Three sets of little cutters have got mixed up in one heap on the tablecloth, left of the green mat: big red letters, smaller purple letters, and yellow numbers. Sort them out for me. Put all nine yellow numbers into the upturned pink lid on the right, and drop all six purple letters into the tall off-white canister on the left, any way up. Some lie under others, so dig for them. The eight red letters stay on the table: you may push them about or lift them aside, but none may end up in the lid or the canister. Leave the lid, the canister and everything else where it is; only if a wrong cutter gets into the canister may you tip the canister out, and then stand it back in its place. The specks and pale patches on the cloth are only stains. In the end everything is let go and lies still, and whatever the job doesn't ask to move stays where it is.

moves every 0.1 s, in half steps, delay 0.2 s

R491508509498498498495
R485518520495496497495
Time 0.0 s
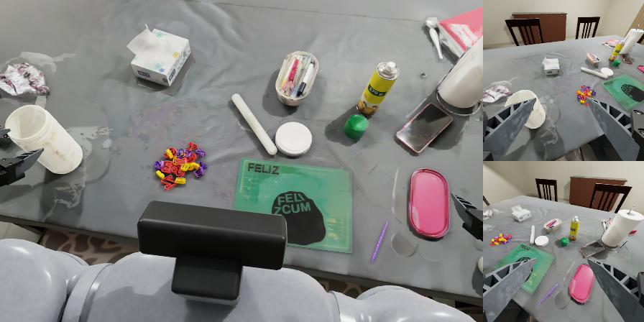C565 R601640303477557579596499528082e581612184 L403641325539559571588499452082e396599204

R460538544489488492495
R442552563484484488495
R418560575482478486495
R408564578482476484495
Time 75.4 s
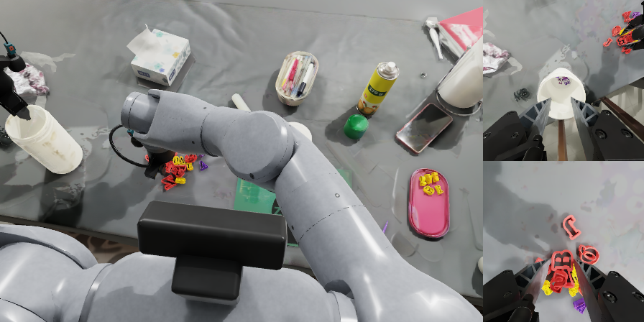C565 R451714345493600503531500595034e513613305 L380664353500600499578500438032e393562286

R500500502500500500495
R500500502500500500495
R500500500500500500508
hold
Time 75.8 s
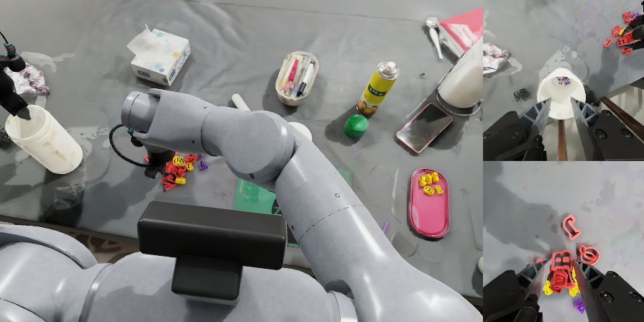C565 R451714345493600502531500595032e513613305 L380664353500600499578500438032e393562286

hold
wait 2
R500484500
R500470500
R507446503
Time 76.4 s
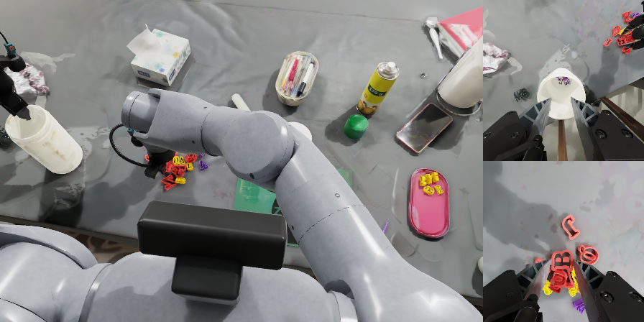C565 R451713345493600502531500595033e514611306 L380664353500600499578500438032e393562286

R513432504
R547448501502502498500
R580472496499506496500
R615484487497508494500e599444526
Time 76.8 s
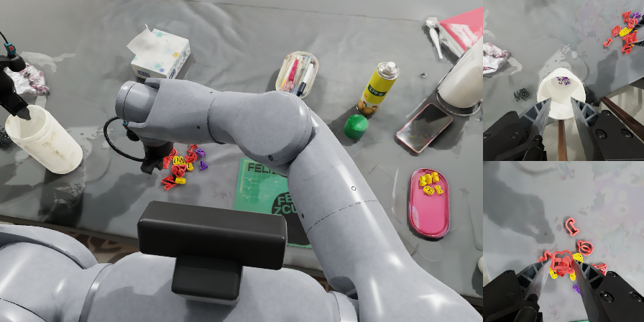C565 R454702344494600503531499595033e522604310 L380664353500600499578500438032e393562286

R635484486499510494500e606434519
R638486488499508492500
R628486490499508494500
R588490493499508496500
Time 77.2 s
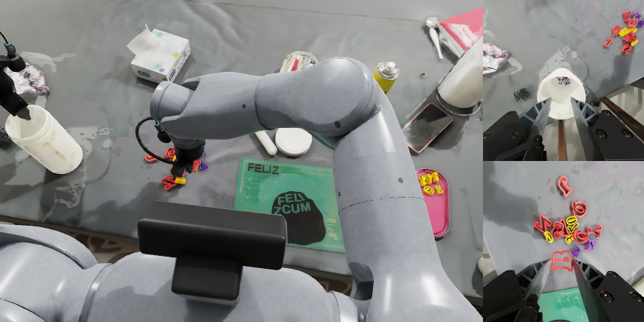C565 R478700340498600500536500593033e539594313 L380664353500600499578500438032e393562286

R556492496498506498500e519454493
R524496499e495462497
R513494508
hold
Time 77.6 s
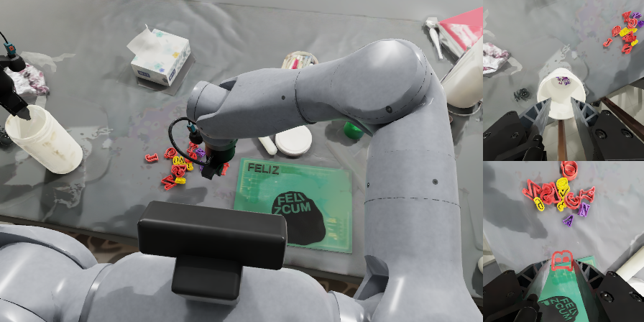C565 R491699338499600499540501592033e548587313 L380664353500600499578500438032e393562286

hold
hold
R500512500
R500522500
R502544498e470510502
